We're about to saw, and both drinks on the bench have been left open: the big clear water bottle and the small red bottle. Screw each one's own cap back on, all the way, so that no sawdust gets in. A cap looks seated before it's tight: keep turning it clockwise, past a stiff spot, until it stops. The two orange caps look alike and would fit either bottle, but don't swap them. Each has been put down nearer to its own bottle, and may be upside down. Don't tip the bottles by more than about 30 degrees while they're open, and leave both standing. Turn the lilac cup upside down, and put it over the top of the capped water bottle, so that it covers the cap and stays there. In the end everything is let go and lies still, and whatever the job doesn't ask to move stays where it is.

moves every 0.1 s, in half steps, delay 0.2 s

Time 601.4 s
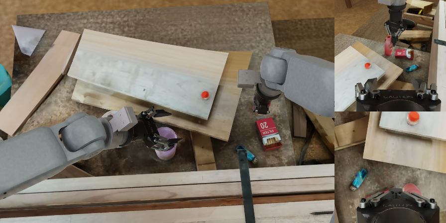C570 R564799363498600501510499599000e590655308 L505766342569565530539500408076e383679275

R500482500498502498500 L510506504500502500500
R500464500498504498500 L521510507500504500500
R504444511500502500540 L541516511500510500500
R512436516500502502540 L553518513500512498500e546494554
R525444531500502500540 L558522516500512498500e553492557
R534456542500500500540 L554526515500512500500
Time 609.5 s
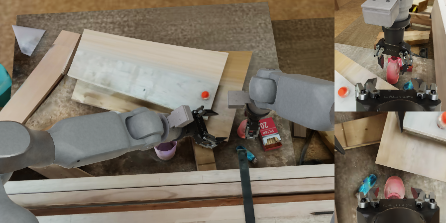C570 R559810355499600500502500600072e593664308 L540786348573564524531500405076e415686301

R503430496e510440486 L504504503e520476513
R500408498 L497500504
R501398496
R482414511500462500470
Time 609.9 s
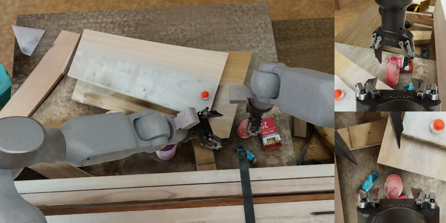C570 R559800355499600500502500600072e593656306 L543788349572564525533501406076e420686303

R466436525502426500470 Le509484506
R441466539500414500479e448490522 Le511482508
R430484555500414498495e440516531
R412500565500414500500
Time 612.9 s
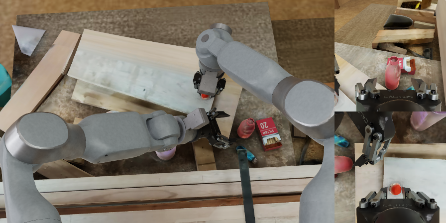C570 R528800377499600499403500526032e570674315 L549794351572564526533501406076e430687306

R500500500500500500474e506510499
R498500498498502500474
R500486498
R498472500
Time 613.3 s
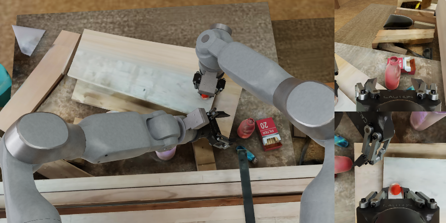C570 R527800377499600499403499526027e571675315 L549794351572564526533501406076e430687306

R498442502
R496420501e535464494 Le506492503
R512424502502460502490e544466489 Le508492503
R526440500501420504490
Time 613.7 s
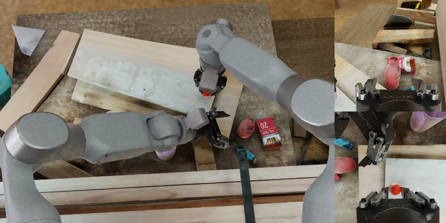C570 R528795377500600498404501527027e572672315 L549794351572564526533501406076e430687306

R554458491500408500490
R583464485499406494490e322328485
R620466473500388490490e396368477
R656454461498374488490e475390469
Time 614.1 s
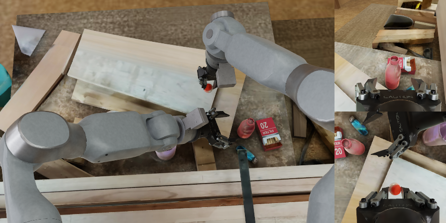C570 R528786376495600500401496484027e570655313 L549794351572564526533501406076e430686306

R639464417494364489490e518404464
R618484375487358490490e542418464
R589500363485372491490e552436466
R564508367487386494490e552450470
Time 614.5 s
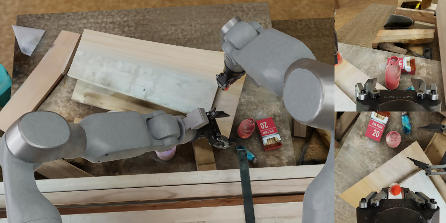C570 R541782377499600506422503438027e562642311 L549794351572564526533501406076e430686306

R537508397490420498490e542468479
R517506436494458501490
R504502478500482500490
R503500492e511500498
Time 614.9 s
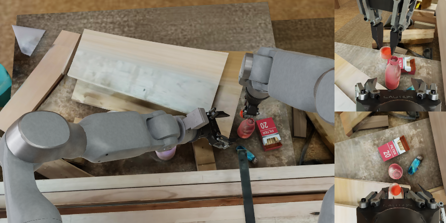C570 R555783356501600500483500401027e571633306 L549794351572564526533501406076e430686306

Re511502498
hold
hold
hold
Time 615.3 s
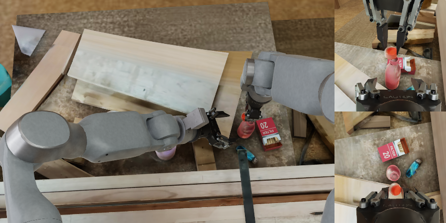C570 R556783354501600500491500400027e573632305 L549794351572564526533501406076e431686307

hold
L527522508
L554546519
L556548517
L541538523
L527526523
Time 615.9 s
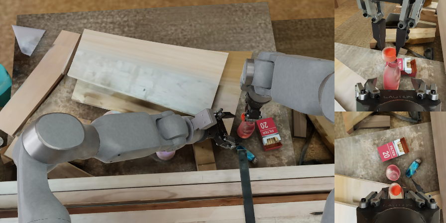C570 R555783354501600500491500400027e573632305 L556800352572565525532500405076e437691307

L524522512
L517514509
L511510508
L505506505498498500460
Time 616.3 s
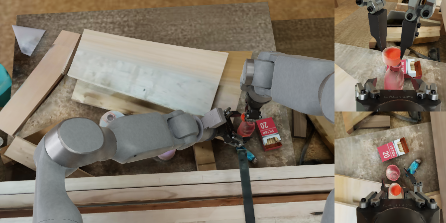C570 R555783354501600500491500400027e573632305 L562805355572565526533501406076e445697307

L504502503498498500460
L502502498500500500460
L500502498500500500460
L500502498500500500460
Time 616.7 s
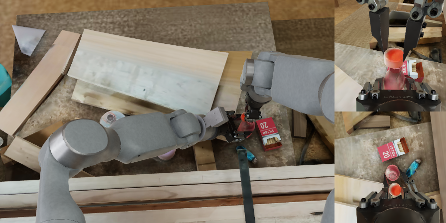C570 R555783354501600500491500400027e573632305 L563806356572564526534500406046e447698306

L500502498500500500460
L500502498500500500460
hold
R510508502
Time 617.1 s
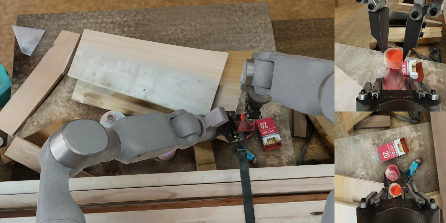C570 R555783354501600500491500400027e573632305 L563806356572564526534501406045e447698306

R520516501
R526524502
R528526501e532528505
R522524502e532526503
R512522502
R504522503
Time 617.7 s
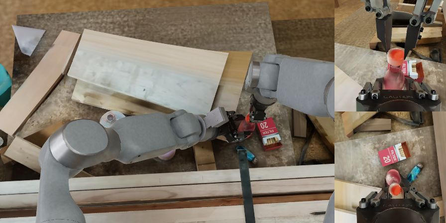C570 R560787354502600500491500400027e576635306 L563806356572564526534501406045e447698306

R502522502
R500516500
R500512502
R500514502e514518502
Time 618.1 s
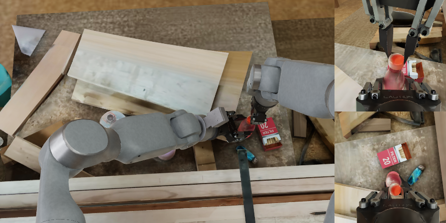C570 R561791354501600500491500400027e578639307 L563806356572564526534501406045e447698306

R500518500e516520503
R498516500
R500512500498518500490
R500510498500534500490
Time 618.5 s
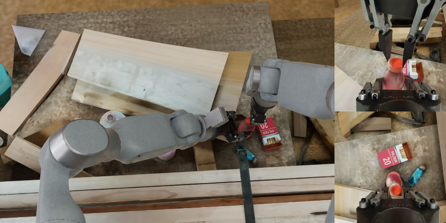C570 R561793354501600500491500400027e580641307 L563806356572564526534501406045e447698306

R500510498500556502490
R498508498500572500490
R498506500500578500490
R498504500500578500490
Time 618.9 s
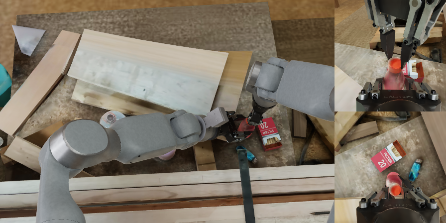C570 R561794354501600499459500409027e583643307 L563806356572564526534501406045e447698306

R498502500500578502490e504506501
R498502502500578500490e491498503
R502502502500576498490
R500502502500576500490
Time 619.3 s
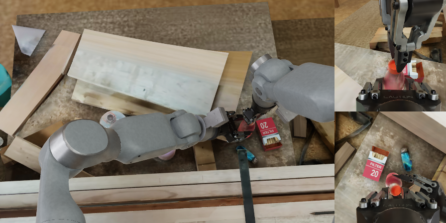C570 R560794354500600498415499448027e587646306 L563806356572564526534501406045e447698306

R500502502502578500490
R502502502502578500490
R502502502500578500490
R502502502500578500490
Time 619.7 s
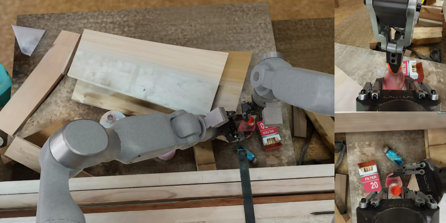C570 R560794354500600498400500503027e587646306 L563806356572564526534501406045e447698306

R501502504500578500490e530522493
R500500500500500500490
R500500500500500500490
R500500500500520498490
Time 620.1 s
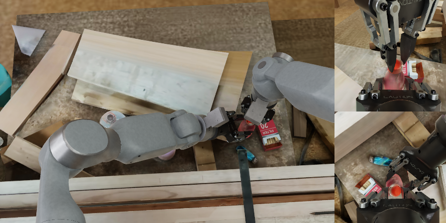C570 R559794354499600498414500551028e590648306 L563806356572564526534501406045e447698306

R502500502500510500490
hold
hold
hold
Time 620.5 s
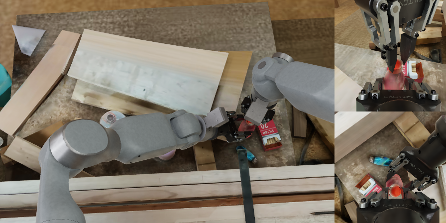C570 R559794353499600498414500551027e591648306 L563806356572564526534501406045e447698306

hold
R502500502500500500523
R500500502500500500523
R500500502500500500520
R500502498500500500506
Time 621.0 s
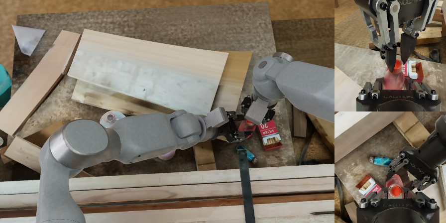C570 R559794354499600498414500551035e591648306 L563806356572564526534501406045e447698306

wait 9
R502500498
R504500501
R504500501
hold
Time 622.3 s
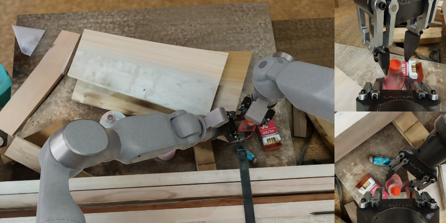C570 R559794354499600498414500551048e591648306 L563806356572564526534501406045e447698306

hold
R502500500500500498460
R502500500500500498460
R500500500500500500463
R500500500500500500475
R500500500500500500475
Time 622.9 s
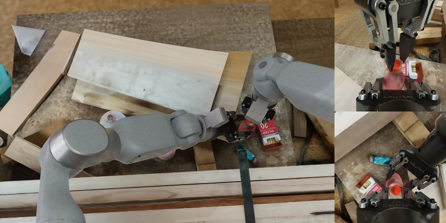C570 R560794354499600499414500551027e591648306 L563806356572564526534501406045e447698306

R502500500500500500475
hold
R500500500
R500500500
R500500498
R500500498
R500500500
R502500500500500500523
R502500500500500500523
R500500500500500500519
R500498500500500500506
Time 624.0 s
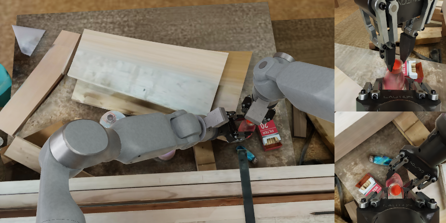C570 R560794354499600499414500551036e591648306 L563806356572564526534501406045e447698306

hold
hold
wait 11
R500500500500500500460
R500500500500500500460
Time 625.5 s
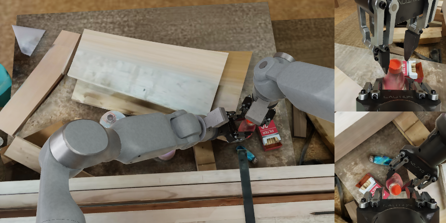C570 R560794354499600499414500551048e591648305 L563806356572564526534501406045e447698306

R500500500500500500463
R500500500500500500475
R500500500500500500475
R500500500500500500475
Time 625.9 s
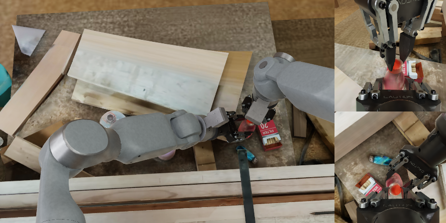C570 R560794354499600499414500551027e591648305 L563806356572564526534501406045e447698306

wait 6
R500500500500500500523
R500500500500500500523
R500500500500500500519
R500500500500500500506
hold
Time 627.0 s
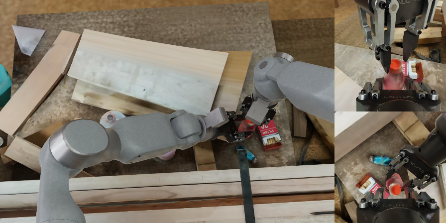C570 R560794354499600499414500551043e591648305 L563806356572564526534501406045e447698306

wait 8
R500500498
hold
hold
hold
R500500502500500500460
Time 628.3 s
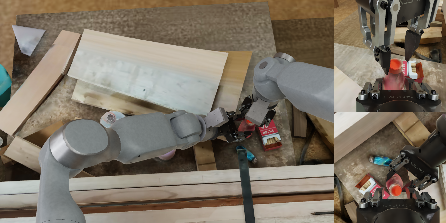C570 R560794354499600499414500551048e591648305 L563806356572564526534501406045e447698306

R500500502500500500460
R500500500500500500463
R502500500500500500475
R502500500500500500475
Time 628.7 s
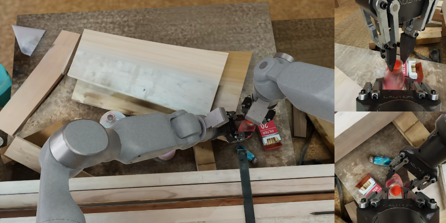C570 R560794354499600499414499551027e591648305 L563806356572564526533501406045e447698306

R502500500500500500475
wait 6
R500500500500500498523
R500500500500500498523
R500500500500500500519
R496500501500500500506
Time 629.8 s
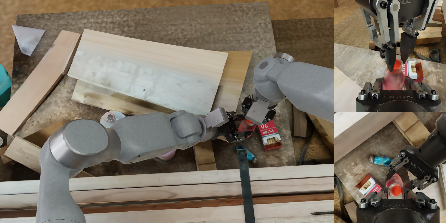C570 R560794354499600499414500551036e591648305 L563806356572564526533501406045e447698306

hold
hold
hold
hold
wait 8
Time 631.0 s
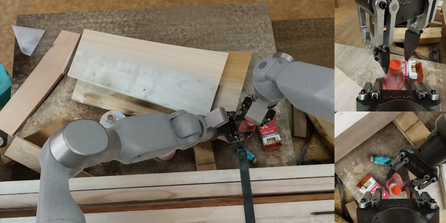C570 R560794354499600499414500551048e591648306 L563806356572564526533501406045e447698306

hold
R500502500500500500460
R500502500500500500460
R500500500500500500463
R500500500500500500475
R500500500500500500475
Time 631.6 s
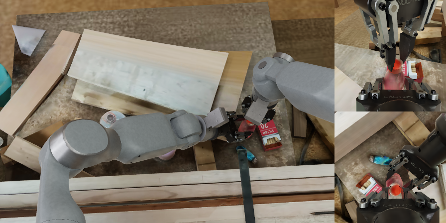C570 R560794354499600499414500551027e591648306 L563806356572564526533501406045e447698306

R500500500500500500475
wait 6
R500500500500500500523
R500500500500500500523
R500500500500500500519
R500500500500500500506
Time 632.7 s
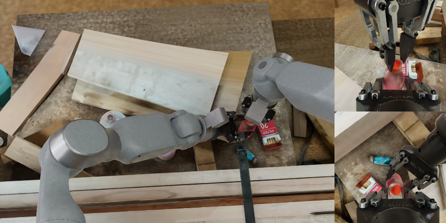C570 R560794354499600499414500551036e591648306 L563806356572564526533501406045e447698306

hold
hold
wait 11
R500500500500500500460
R500500500500500500460
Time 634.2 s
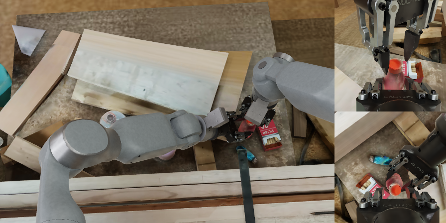C570 R560794354499600499414500551048e591648306 L563806356572564526533501406045e447698306

R500500500500500500463
R500500500500500500475
R500500500500500500475
R500500500500500500475
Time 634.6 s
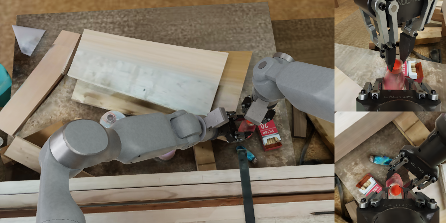C570 R560794354499600499414500552027e591648306 L563806356572564526533501406045e447698306

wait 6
R500500500500500500523
R500500500500500500523
R500500500500500500520
R500500500500500500506
hold
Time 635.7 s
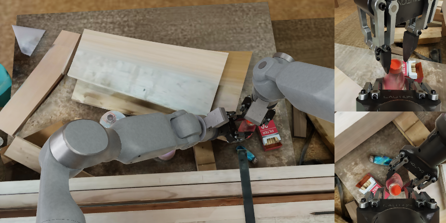C570 R560794354499600499414500552043e591648306 L563806356572564526533501406045e447698306

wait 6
R502500500
hold
hold
hold
hold
R502498500
R502498500500500500460
R502500500500500500460
R500500500500500500463
